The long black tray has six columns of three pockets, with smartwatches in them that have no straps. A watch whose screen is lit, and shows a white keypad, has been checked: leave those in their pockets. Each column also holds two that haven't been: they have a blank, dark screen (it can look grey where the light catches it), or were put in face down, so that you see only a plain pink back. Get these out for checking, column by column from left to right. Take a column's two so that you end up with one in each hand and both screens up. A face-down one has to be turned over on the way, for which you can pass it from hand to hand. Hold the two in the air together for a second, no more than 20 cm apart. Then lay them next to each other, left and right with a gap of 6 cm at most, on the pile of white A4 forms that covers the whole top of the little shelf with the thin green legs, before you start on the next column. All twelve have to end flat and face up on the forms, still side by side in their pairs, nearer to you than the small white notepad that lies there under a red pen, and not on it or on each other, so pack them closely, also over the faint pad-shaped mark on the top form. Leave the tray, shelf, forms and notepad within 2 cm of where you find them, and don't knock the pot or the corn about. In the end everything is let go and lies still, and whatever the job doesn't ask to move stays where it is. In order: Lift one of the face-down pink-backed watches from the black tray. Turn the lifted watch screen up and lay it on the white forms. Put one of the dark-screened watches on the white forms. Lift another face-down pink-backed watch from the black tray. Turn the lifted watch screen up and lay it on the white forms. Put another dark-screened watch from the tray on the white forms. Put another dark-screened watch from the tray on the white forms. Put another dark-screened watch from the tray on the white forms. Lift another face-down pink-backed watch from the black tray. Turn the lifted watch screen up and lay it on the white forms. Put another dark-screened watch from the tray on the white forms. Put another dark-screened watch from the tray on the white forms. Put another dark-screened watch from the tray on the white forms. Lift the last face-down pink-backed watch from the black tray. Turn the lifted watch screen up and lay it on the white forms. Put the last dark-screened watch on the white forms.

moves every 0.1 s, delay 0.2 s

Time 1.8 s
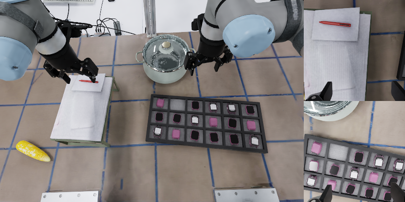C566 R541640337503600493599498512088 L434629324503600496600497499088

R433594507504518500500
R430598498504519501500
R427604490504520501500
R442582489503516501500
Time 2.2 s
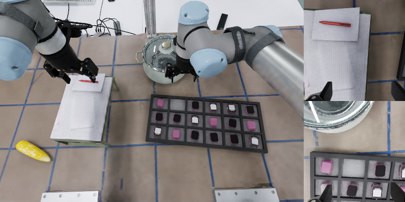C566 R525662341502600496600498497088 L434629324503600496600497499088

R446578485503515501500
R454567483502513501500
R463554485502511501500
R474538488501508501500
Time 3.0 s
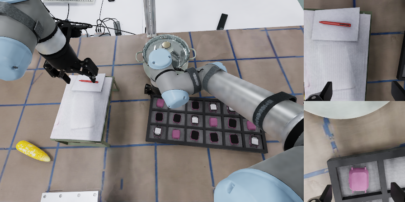C566 R503694336500600500597500475088 L434629324503600496600497499088

R499502499
hold
hold
hold
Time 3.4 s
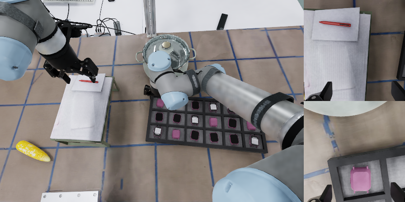C566 R503695335500600500597500474088 L434629324503600496600497499088

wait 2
L500502499499500499500
L499507496495500498500
L499515491490500495500
L498524486483499491500
L499530480476498487500
L499533474470496482500
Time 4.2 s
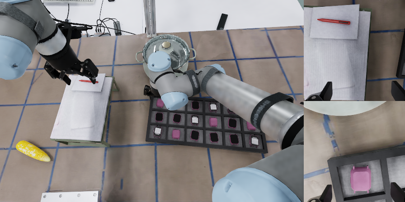C566 R503696335500600500597500474088 L434631322504600492600496499088

L500533470464494478500
L502529467460492473500
L503521468458489469500
L505512472457485466500
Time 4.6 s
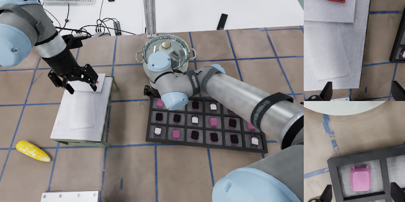C566 R503696335500600500597500475088 L434639317518594470598483504088

L505501479456481464500
L503491489457478462500
L500483500458474462500
L496476513460472463500
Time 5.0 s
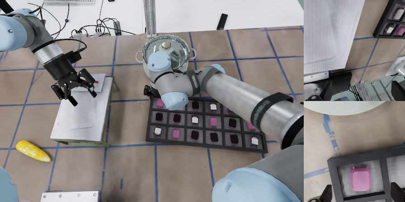C566 R503696335500600500597500475088 L435643309545569443589462524088

L491473524462470465500
L486472533464470468500
L481474539467470471500
L478478542471472475500
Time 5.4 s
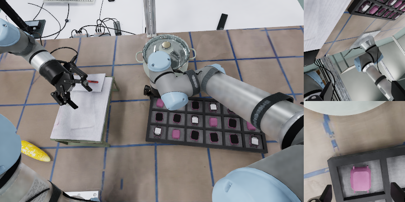C566 R503696335500600500597500475088 L435638310574529440566451557088

L477482541475475479500
L478487536480480484500
L482492528486485488500
L488495519491490493500
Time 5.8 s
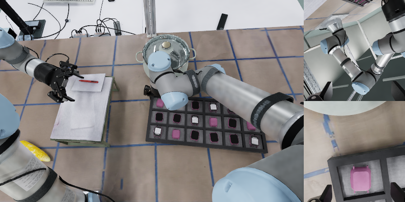C566 R503696335500600500597500475088 L430633319589498455539457581088

L492498512495494496500
L496499506497497498500
L498500503
L499500502
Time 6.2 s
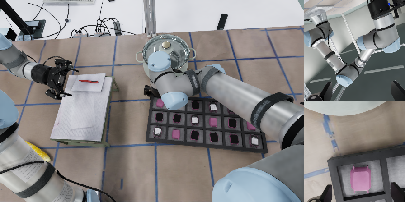C566 R503696335500600500597500474088 L427631324593487465528462588088

hold
hold
hold
hold
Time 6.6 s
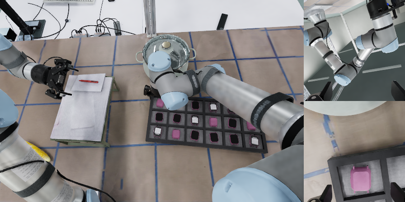C566 R503695335500600500597500474088 L427631325593486466527463589088

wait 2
R500501500500500500461
R500503500500499500461
R501504500500499500461
R501505500
R502507499499499500474
